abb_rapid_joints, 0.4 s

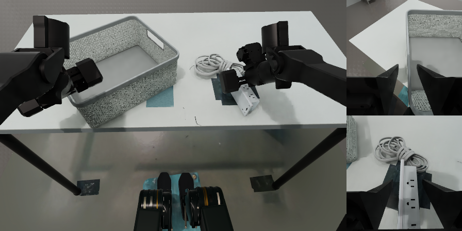R joints 4 115 88 -25 -9 -10, 522 -188 48, 61 19 -77, 29 -96 -1, 65. L joints -1 93 77 -39 -22 -29, 419 308 122, 55 37 -75, 58 -82 2, 40. Camera 44 26 524, 58 0 -81, -1 -100 0
T_ROB_R: MoveAbsJ [3.9,114.6,88.3,-24.9,-8.8,-9.5], vmax, fine, tool0;
T_ROB_R: g_MoveTo 65.3;
T_ROB_L: MoveAbsJ [-0.8,92.9,77.5,-38.7,-22.0,-29.4], vmax, fine, tool0;
T_ROB_L: g_MoveTo 40.0;

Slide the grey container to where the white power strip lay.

T_ROB_R: MoveAbsJ [4.2,115.8,86.8,-21.9,-7.9,-8.1], vmax, fine, tool0;
T_ROB_L: MoveAbsJ [-0.2,93.9,75.9,-36.0,-21.6,-28.9], vmax, fine, tool0;
T_ROB_L: g_MoveTo 30.2;
